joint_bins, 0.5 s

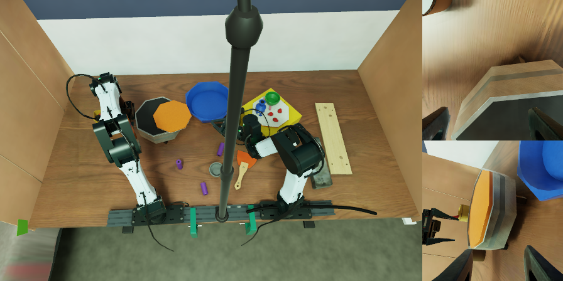R joints 27 102 33 54 -29 68, 354 10 124, 52 83 -22, 10 -32 -94, 38. L joints 19 114 102 -78 6 -74, 361 366 140, 0 -9 -100, 100 8 -1, 62. Camera -189 46 992, 47 -1 -88, -4 -100 0

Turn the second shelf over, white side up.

134 179 160 172 106 165 96 128 128 128 128 127 129 158
